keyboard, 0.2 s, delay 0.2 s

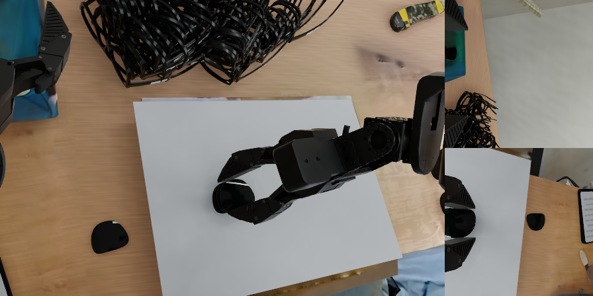R 248 661 152, -39 91 -13, -32 0 95, 43. L -77 518 324, 3 30 95, 100 0 -4, 108. Camera 759, 31 90 30, 94 -33 0

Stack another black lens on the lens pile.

R> f1 z12
